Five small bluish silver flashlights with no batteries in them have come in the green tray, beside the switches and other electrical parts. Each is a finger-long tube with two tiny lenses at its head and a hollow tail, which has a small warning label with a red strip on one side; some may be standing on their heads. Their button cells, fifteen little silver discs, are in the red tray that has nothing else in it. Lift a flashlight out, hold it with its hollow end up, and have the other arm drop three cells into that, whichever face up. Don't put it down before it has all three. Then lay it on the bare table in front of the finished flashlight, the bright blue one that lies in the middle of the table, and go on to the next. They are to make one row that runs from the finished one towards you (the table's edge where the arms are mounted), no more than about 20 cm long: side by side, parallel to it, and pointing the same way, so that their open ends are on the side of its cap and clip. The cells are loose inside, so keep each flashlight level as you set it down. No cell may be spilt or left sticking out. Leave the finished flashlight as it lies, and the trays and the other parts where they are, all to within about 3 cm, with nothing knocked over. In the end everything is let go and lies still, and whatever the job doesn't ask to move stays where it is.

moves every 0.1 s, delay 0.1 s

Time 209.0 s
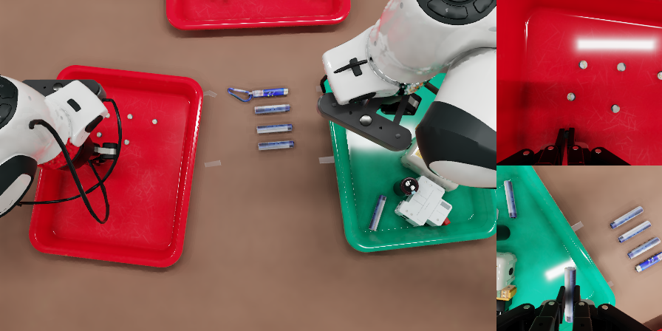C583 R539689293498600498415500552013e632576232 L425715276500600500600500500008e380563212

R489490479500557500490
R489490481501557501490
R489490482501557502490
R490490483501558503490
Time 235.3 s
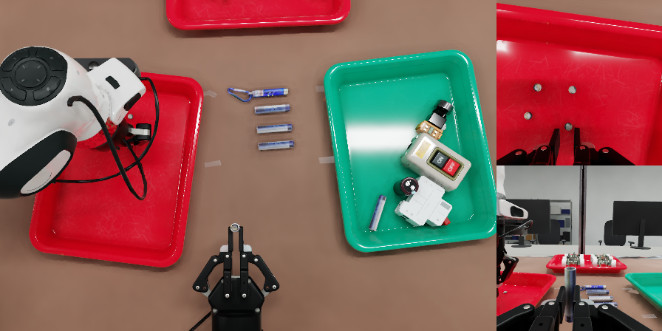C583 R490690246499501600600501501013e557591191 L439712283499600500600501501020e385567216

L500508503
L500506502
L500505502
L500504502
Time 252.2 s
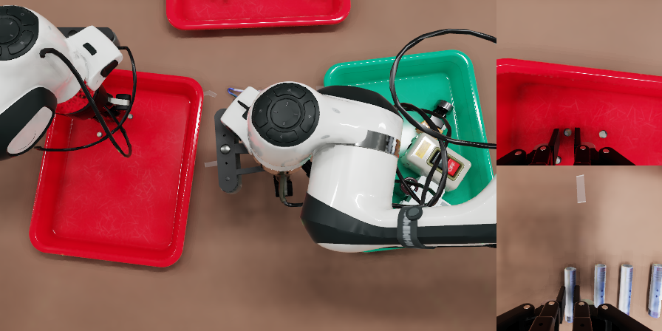C583 R508714274502600500494500600013e606591238 L430714296499600500600501500021e382572221

R497505501 L501503501
R497504500 L501502501
R496504500 L501502501
R496503500 L501502501
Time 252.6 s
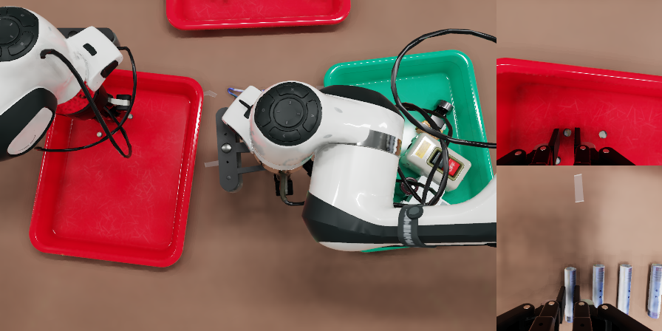C583 R508715275501600500494500600013e606591239 L430715296500600500600500500021e382572221

R496503500
R497502500
R497502501
R498501502
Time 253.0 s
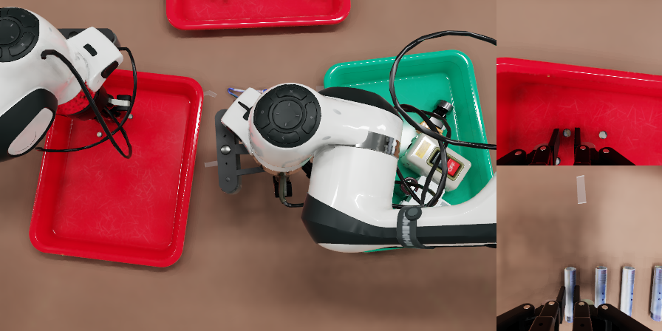C583 R508715274501600500494500600013e606591239 L430715296500600500600500500021e382572221

R498501503
R498501503
R499501503
R499501502
hold
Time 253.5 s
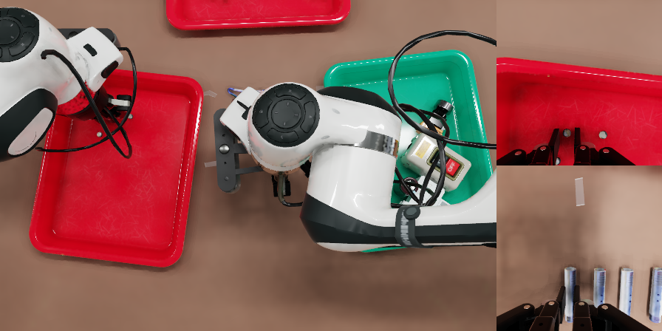C583 R507715274501600500494500600012e605592239 L430715296500600500600500500021e382572221

hold
hold
hold
R501500499
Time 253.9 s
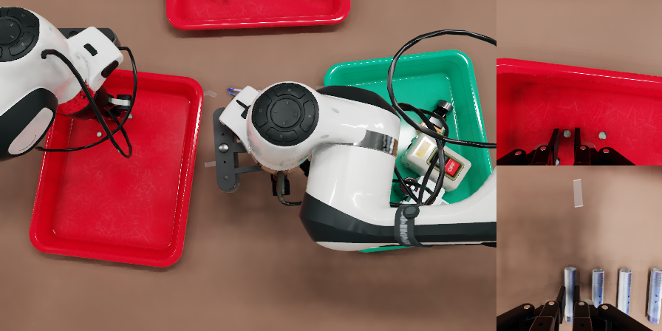C583 R507715275501600500494500600012e605592239 L430715296500600500600500500021e382572222

R501499499
R501499499500500499514
R501499499500500499512
R501499499499500499512
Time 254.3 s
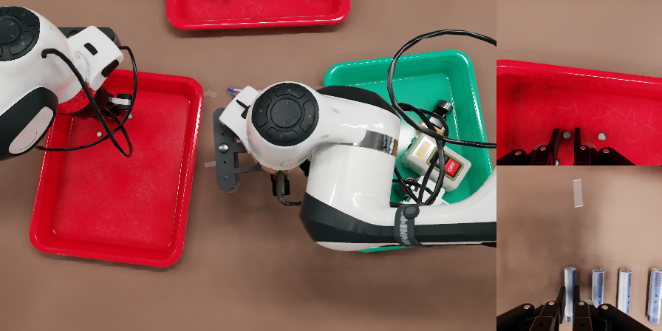C583 R507715275501600500494500600016e605592239 L430715297500600500600500500021e382572222

hold
R501497501
R500496501
R500496500
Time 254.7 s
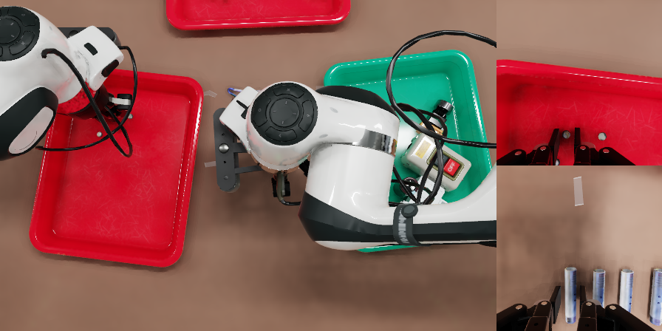C583 R507716275501600500494500600025e605592239 L430715297500600500600500500021e382572222

R500497499
R500497498
R500498498
R501498498
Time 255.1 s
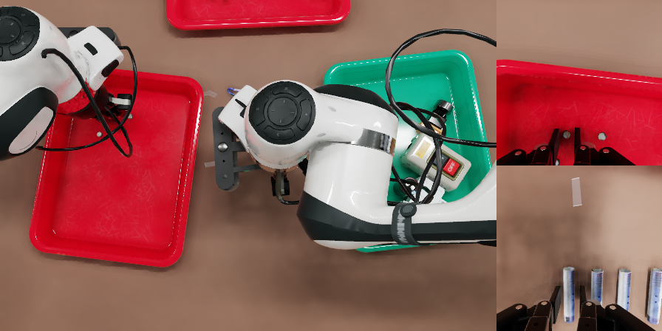C583 R507716275502600500494500600025e605592239 L430715297500600500600500500021e382572222

R501498498
R501499499
R501499499
R501499499
R501499499
R501499499
R501499499
R501499499
R501499499
R501499499
R502499499
R502499500
R502499500
hold
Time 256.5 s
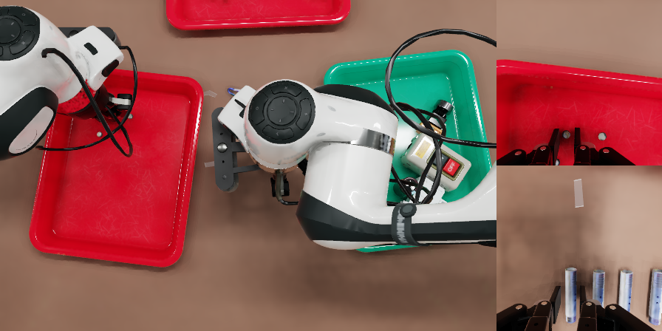C583 R507715275502600499494501600025e605592239 L430715297500600500600500500021e382572222

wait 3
R501490499
R501481499
R504463498501494500500
R507448498501489500500
R527442487502475500500
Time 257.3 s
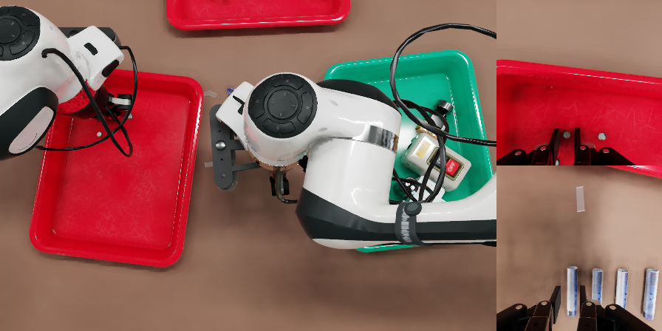C583 R506710274501600498491502600025e607590238 L430715297500600500600500500021e382572222

R546443477502464499500
R566462466502455499500
R579481460502451499500
R584497456502449499500e560454461
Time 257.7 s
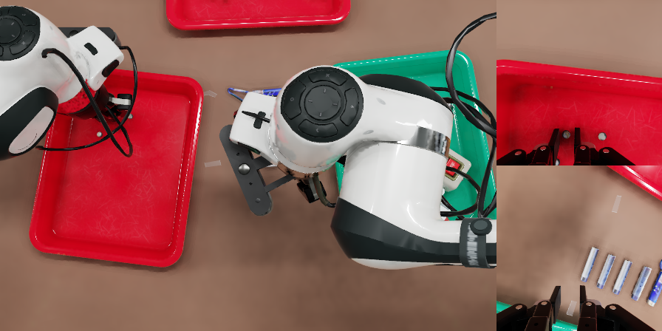C583 R516693269501600498455502590025e619579233 L430715297500600500600500500021e382572222

R581504455502449501500e559459458
R573516459503454502500
R565525465504459502500
R544532479505472502500
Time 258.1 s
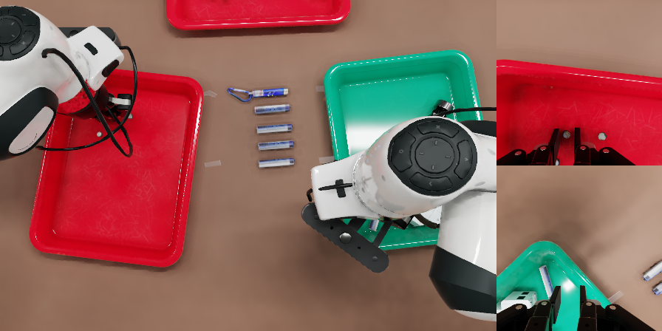C583 R541695255502600496417504556025e636569225 L430715297500600500600500500021e382572222

R523534490505483503500
R504527500505491503500
R494521507505495503500
R488515510505497503500
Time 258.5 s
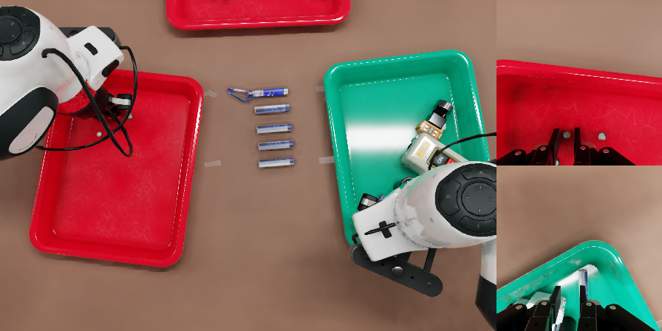C583 R553706248503600496409505541025e642568223 L430715297500600500600500500021e382572222

R485511511505498504500
R484507511505499504500
R484505512504500504500
R485503512504501504500
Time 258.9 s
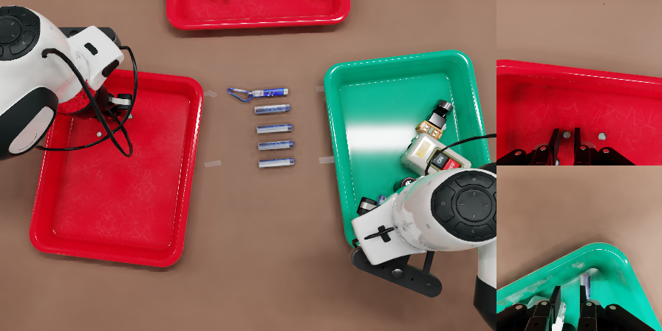C583 R553709248504600497408505538025e640569224 L430715297500600500600500500021e382572222

R484502512504501504500
R484501512504501504500
R484501512504501504500
R484501512504501504500
R484501512504501504500
